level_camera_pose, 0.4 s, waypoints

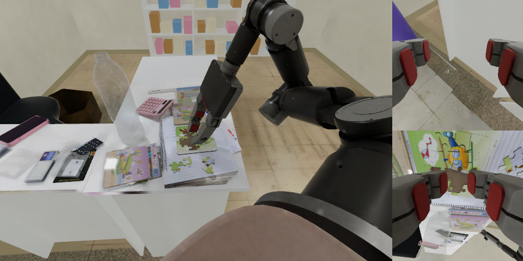R -6 487 465, -35 94 -3, 23 6 -97, 42. L -716 757 86, -50 68 54, 74 2 67, 106. Base. Head -44 45. Camera 532, 0 70 71, 100 0 0
R499622366465594497523506403042 L321689272450568554574502567106 B500500500 E500500

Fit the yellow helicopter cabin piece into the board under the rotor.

R499621366468595496526505404084 L321689272450567554574502567106 B500500499
